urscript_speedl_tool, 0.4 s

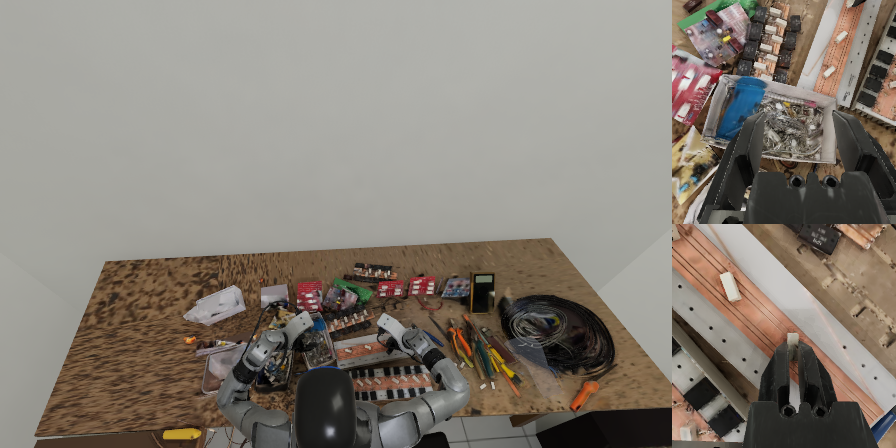R 161 1089 433, -41 86 29, 58 0 81, 8. L -97 979 410, 64 67 37, 52 -2 -85, 54. Camera 1134, -1 74 68, 100 2 0

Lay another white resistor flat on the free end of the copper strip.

speedl(in_tool([0.000, -0.001, 0.001, 0.00, -0.02, 0.01]), a=5) # right
rq_move(184) # right
speedl(in_tool([0.000, 0.000, 0.000, 0.00, 0.00, 0.00]), a=5) # left
rq_move(88) # left
